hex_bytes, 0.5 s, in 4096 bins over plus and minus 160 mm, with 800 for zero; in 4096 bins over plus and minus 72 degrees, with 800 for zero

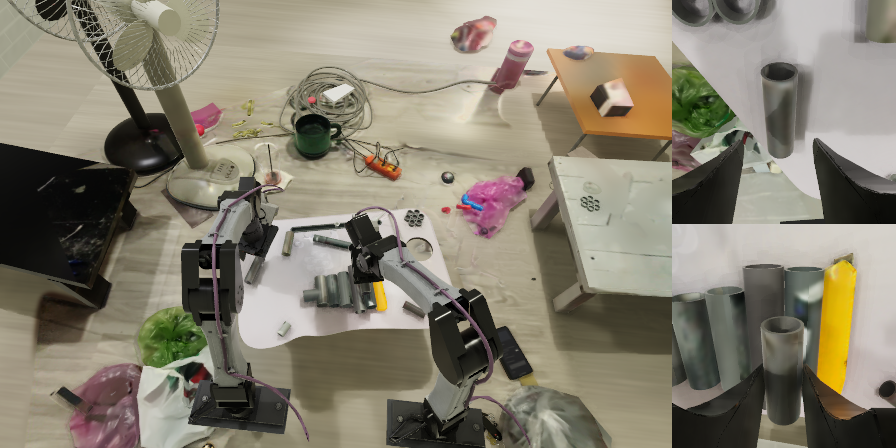R 98 913 427, -5 93 38, 99 1 11, 26. L -210 927 490, 1 100 9, 96 2 -29, 51. Camera 985, 2 84 55, 100 -2 0

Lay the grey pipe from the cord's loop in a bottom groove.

7C08058897EC7D27F8FFF7E78038FB7EC7B17FF6B4
